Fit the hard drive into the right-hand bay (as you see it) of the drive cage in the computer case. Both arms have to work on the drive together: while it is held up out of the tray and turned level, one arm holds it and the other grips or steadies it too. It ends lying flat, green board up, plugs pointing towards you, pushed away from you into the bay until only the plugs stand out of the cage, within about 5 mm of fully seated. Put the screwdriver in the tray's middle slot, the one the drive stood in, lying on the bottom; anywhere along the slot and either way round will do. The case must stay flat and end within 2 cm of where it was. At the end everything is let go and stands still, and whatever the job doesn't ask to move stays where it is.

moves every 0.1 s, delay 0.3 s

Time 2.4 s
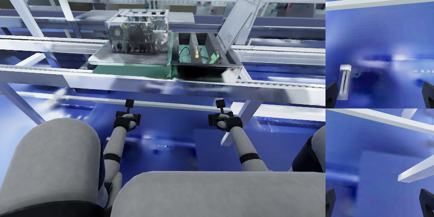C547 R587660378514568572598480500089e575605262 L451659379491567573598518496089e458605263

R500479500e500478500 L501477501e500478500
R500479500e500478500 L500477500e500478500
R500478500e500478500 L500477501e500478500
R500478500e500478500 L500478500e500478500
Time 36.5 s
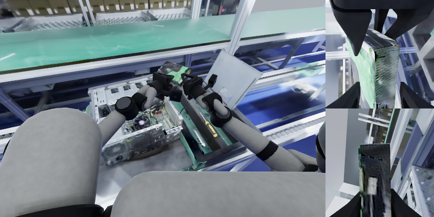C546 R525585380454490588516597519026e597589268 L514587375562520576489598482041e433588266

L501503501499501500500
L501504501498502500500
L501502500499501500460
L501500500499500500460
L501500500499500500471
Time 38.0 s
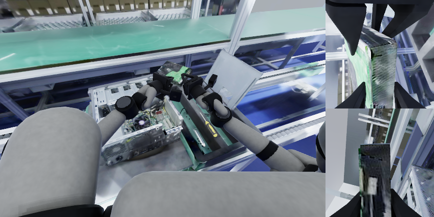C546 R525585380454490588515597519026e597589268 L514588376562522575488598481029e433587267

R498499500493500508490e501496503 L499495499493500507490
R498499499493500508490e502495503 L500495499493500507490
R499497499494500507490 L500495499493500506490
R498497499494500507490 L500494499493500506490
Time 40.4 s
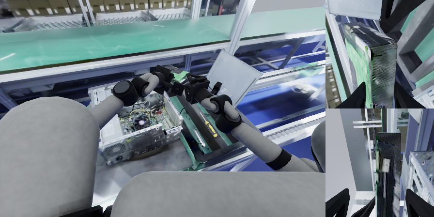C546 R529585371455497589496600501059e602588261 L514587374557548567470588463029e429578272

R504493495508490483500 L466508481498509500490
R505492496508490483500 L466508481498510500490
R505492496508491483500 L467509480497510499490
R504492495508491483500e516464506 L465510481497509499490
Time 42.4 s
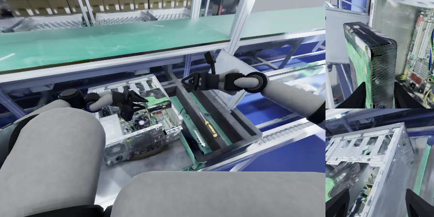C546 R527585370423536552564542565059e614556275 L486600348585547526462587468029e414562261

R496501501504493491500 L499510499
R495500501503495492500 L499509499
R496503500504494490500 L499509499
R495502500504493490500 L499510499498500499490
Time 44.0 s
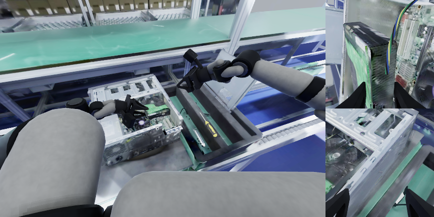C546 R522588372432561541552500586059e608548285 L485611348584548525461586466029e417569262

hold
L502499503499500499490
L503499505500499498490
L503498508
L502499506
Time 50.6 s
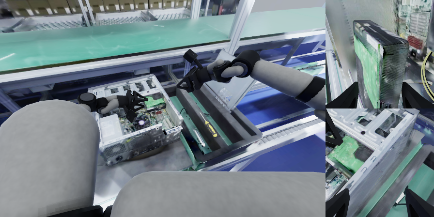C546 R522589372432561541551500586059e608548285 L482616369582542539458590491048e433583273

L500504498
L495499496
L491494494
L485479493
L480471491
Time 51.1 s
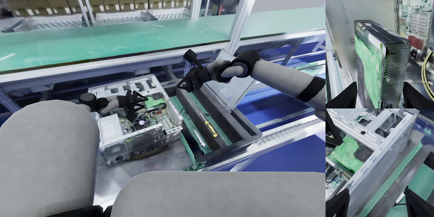C546 R522589372432561541551500586059e608548285 L482616369582542539458590491048e432583273

L477464486
L476462483498498502500
L472465476496497500500
L470470470494496499500
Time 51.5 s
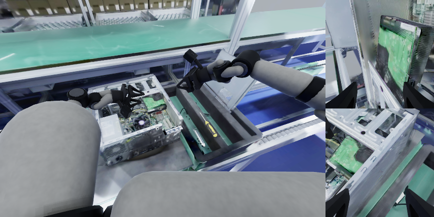C546 R522589372432561541551500586059e608548285 L478604366583539539460591492048e426577270

L468475466492495499500
L468479466493495499500
L481494476494497500500
L497515486493500501500
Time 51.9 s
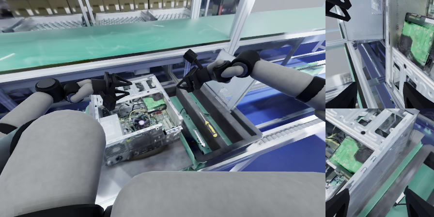C546 R522589372432561541551500586059e608548285 L467585358583537542464593489048e414564260

L501517492495500500500
L498507498
L498504499
L499503500
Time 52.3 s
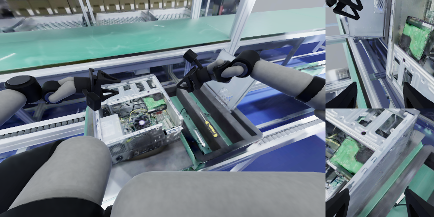C546 R522589372432561541551500586059e608548285 L461581350582538543466593482048e409555251

L499503500
L498502500
hold
R497499499503499497518
R493500498505497494518
R488501496508495490511
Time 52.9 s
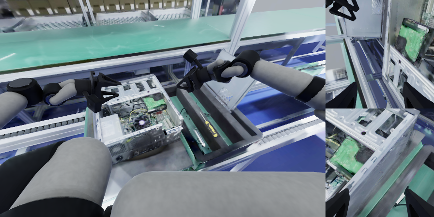C546 R522589372432561541551500586059e608548285 L461581350582538543466592482048e409555251

R483499494511494488500
R482498494512493487500
R483498495512493487500
R484497496512494487500
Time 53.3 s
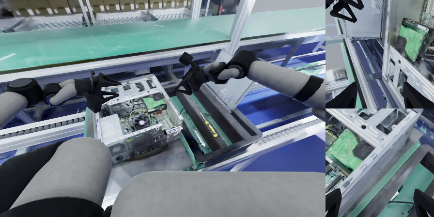C546 R520591371437565543547488588077e606547286 L461581350582538543466592482048e409555251

R483497495512494487500
R482497495512493488500
R482497495512493488500
R483497495512494487500
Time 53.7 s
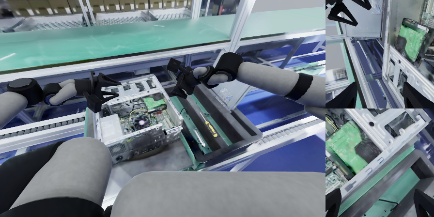C546 R514592368446570548534466588077e603545289 L461581350582538543466592482048e409555251

R482497494512493487500
R481496495512493488500
R482497496512493487500
R482502496512493487500
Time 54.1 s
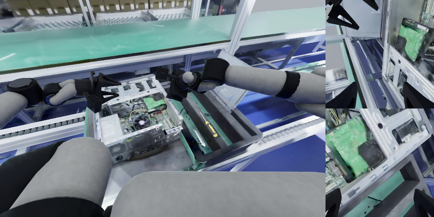C546 R508593366456571554517448583077e598542293 L461581350582539543466592482048e409555251

R483507497512493487500
R485518497512494488500
R484525496512493488500e478511510
R486530497509494490500
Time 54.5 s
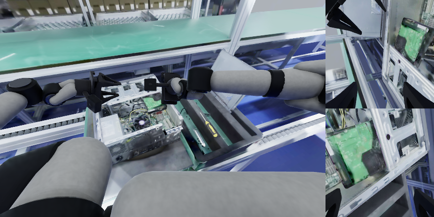C546 R502595363463570561497434575077e591539297 L461581350582539543466592482048e409555251

R488531498506496493500
R493519500504498496500
R494516500502499498500
R495515503502499499500
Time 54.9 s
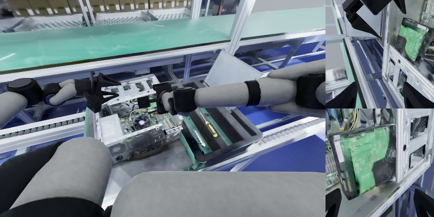C546 R497606362469566568480425563077e583542300 L461581350582539543466592482048e409555251

R496517502
R496512499
R495508500
R495507501
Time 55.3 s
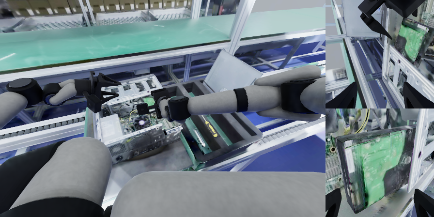C546 R496613364472565570476424561077e579546301 L461581350582539543466592482048e409555251

R496508500
R496507500
R496506500
R497507500
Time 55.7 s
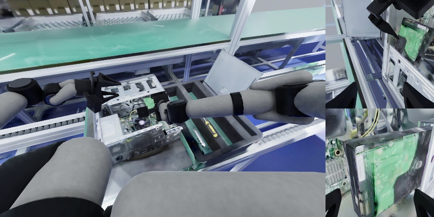C546 R496617364472565570476424561077e577549301 L461581350582539543466592482048e409555251

R496507500
R496504499
R496501498
R497499498
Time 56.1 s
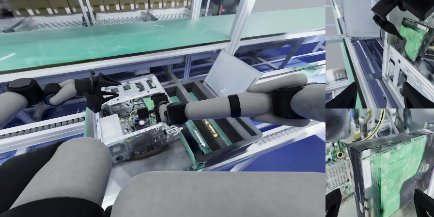C546 R495620365472565570476424561077e577551301 L461581350582539543466592482048e409555251

R497499499
R497500498
R498500499
hold
hold
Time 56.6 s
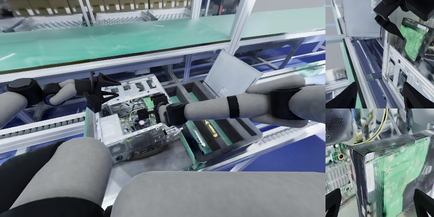C546 R495621365471565570476424561077e576551301 L461581350582539543466592482048e409555251

hold
R499499504501500499500
R497499508
R497500507
R497499507
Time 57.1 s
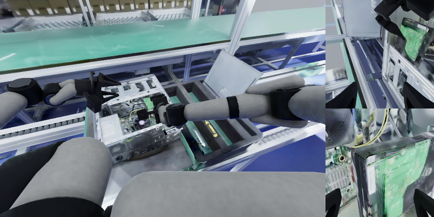C546 R494621365471565570476424560077e576552301 L461581350582539543466592482048e409555251

R497499509
R497499509
R497495504
R499492501
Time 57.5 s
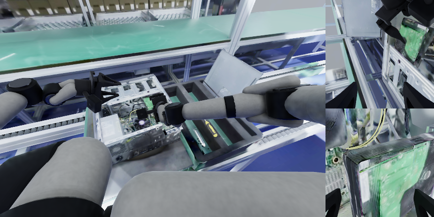C546 R493622367471564571475423559077e574552302 L461581350582539543466592482048e409555251

R500488502
R501486503
R502486503
R502484504
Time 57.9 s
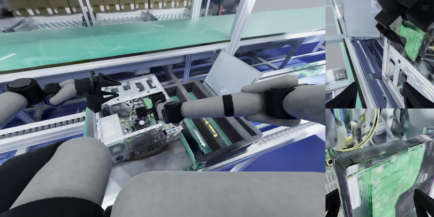C546 R492621369471565571475424559077e573552302 L461581350582539543466592482048e409555251

R501486508
R499489512
R498490514
R498490511
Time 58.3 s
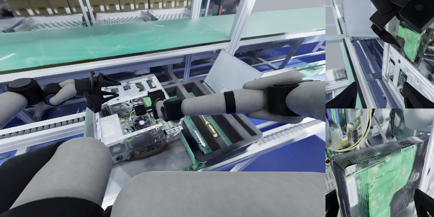C546 R492618368470565570474424560078e574549303 L461581350582539543466592482048e409555251

R496490511
R495491513
R495490515
R496489512
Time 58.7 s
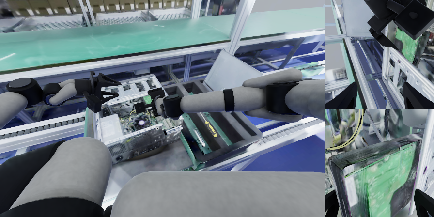C546 R492617371471566569475425561078e573549303 L461581350582539543466592482048e409555251

R495486514503500501500
R494486517504500502500
R493484519504500502500
R494483516504501502500
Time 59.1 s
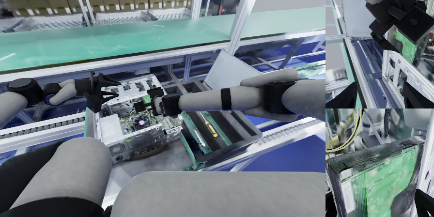C546 R491619372472568568474426562079e571549304 L461581350582539543466592482048e409555251

R493483517504501502500
R494481520504501502500
R500500500500500500500 B500500500
R500500500 B500500500
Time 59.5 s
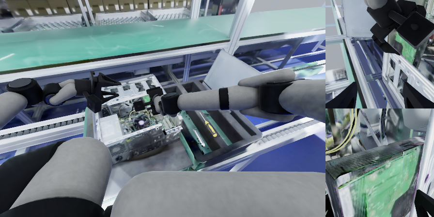C546 R490619374471568568474426562077e570549304 L461581350582539543466592482048e409555251

R502499497
R503498497
R503498499
R503499501
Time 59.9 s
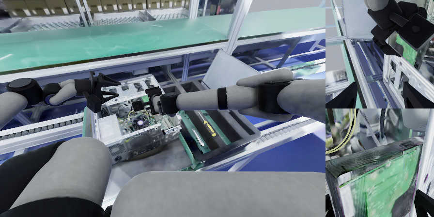C546 R488619374470567568473426562077e569549304 L461581350582539543466592482048e409555251

R503499501
R504499501
R504496500502500501500
R504493499503500502500
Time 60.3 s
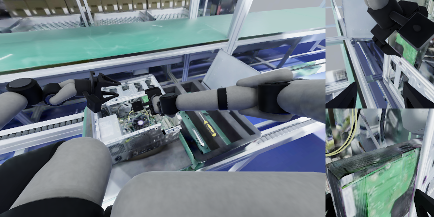C546 R488619373470567568473426561077e569549304 L461581350582539543466592482048e409555251

R504495500
R503494501
R502492501
R502491500
R501493501
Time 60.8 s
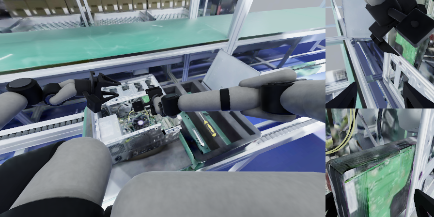C546 R489617373469565569474424560077e571549304 L461581350582539543466592482048e409555251

R501496502
R501497502
R501497502
R501497502
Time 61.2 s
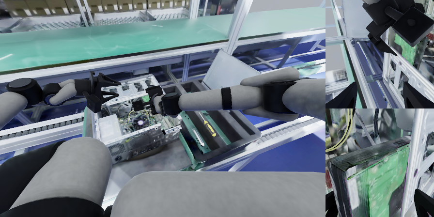C546 R489616373468564570474424559077e571548304 L461581350582539543466592482048e409555251

R501497502
R501497501
R501497501
R501498501
R501498501
R500498501
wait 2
R499498503
R498497506
R495496506
R496497505
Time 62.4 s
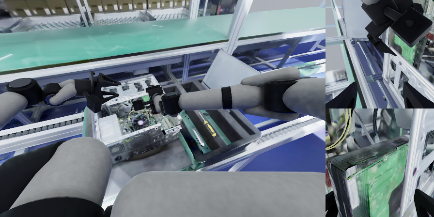C546 R489615373469565570474424559078e571548304 L461581350582539543466592482048e409555251

R492497503
R491498504
R492498506
R492498506
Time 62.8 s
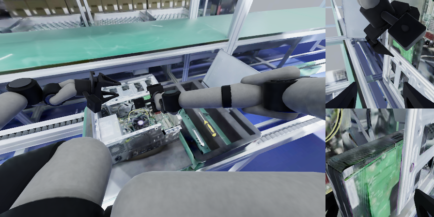C546 R490615375470565570475424560078e571548304 L461581350582539543466592482048e409555251

R493498503
R492498502
R491499503
R490498506
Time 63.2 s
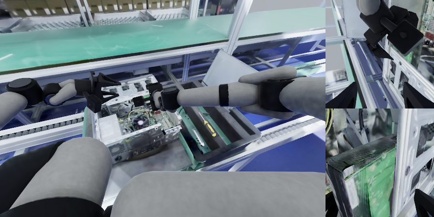C546 R489615378470565570475424560078e569548304 L461581350582539543466592482048e409555251

R490499506
R492499502
R492499501
R491499503
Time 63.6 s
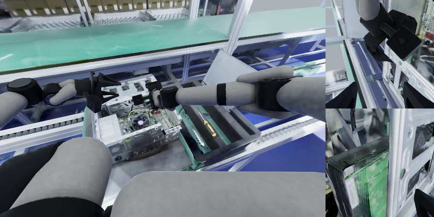C546 R488615380470565570475424560078e568548305 L461581350582539543466592482048e409555251

R491499505
R490498505
R492499502
R491499502
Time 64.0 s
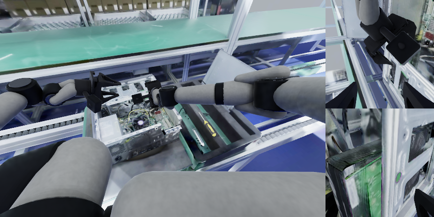C546 R487614382470565570475424560078e566548305 L461581350582539543466592482048e409555251

R491499503
R491499505
R491499505
R492499502
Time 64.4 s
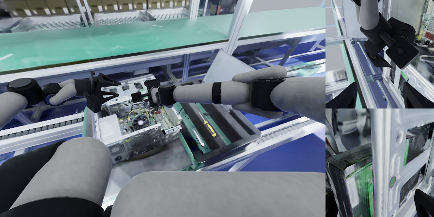C546 R486614384470565570475424560078e564548305 L461581350582539543466592482048e409555251

R493498500
R494498499
R494498499
R495498499
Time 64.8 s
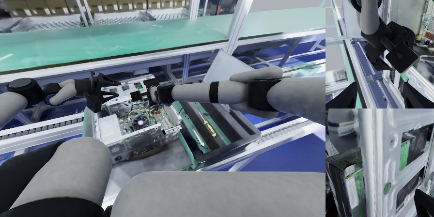C546 R485615386470566569475425561078e563549305 L461581350582539543466592482048e409555251

R495498499
R496498499
R496498499
R496498499
R499501499
R501504498
R504504494
R507504490
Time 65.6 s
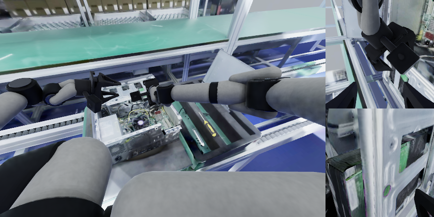C546 R485615386470565569475424560078e563549305 L461581350582539543466592482048e409555251

R511496482
R517490478
R521476480499502498500
R523468483499503497500
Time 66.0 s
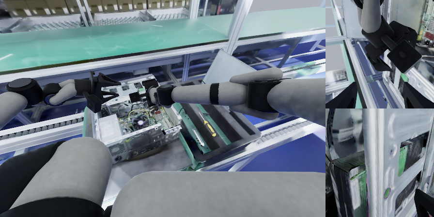C546 R483614383467563570475423558078e564549305 L461581350582539543466592482048e409555251

R523462487498503498500
R524463488496504500500
R535475490493508503463
R542487491492511504463
